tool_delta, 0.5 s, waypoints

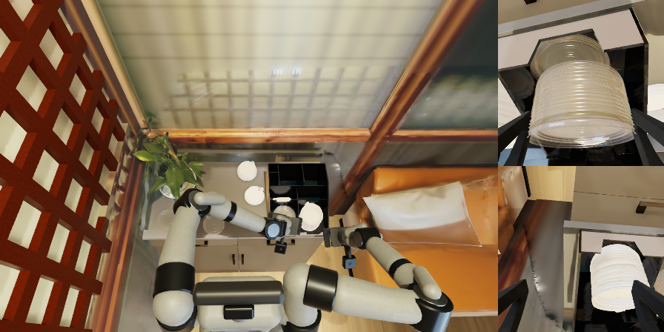R 357 1108 362, -4 94 34, -99 0 -11, 89. L 162 1147 433, 9 87 48, -98 -1 19, 85. Camera 1237, 2 85 52, 100 -2 0

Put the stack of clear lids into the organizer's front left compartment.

R499500500500500500501 L510492519501500499496
